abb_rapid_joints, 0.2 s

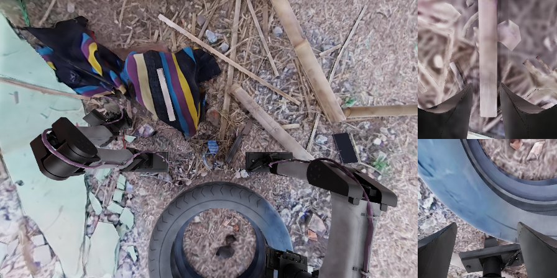R joints 168 88 89 -71 0 2, -297 -237 300, -33 7 -94, 24 97 -1, 73. L joints 42 95 15 22 20 29, 210 433 27, 60 8 -80, 12 -99 -1, 32. Camera 53 3 854, 7 -1 -100, 0 -100 1
T_ROB_R: MoveAbsJ [167.8,88.2,88.6,-70.9,-0.2,1.8], vmax, fine, tool0;
T_ROB_R: g_MoveTo 72.9;
T_ROB_L: MoveAbsJ [42.1,95.1,14.8,22.5,19.9,29.4], vmax, fine, tool0;
T_ROB_L: g_MoveTo 31.8;

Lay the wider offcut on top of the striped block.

T_ROB_R: g_MoveTo 72.6;
T_ROB_L: MoveAbsJ [41.9,99.2,14.3,26.2,19.8,29.3], vmax, fine, tool0;
T_ROB_L: g_MoveTo 31.6;
